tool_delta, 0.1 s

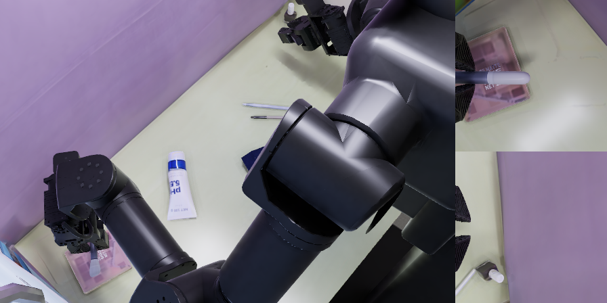R 147 1090 900, -34 71 62, 79 -14 59, 16. L -281 1141 362, 0 100 1, 99 0 16, 16. Camera 1220, 0 89 46, 100 0 0

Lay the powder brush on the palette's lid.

R500500500500500500501 L488498501500499496484
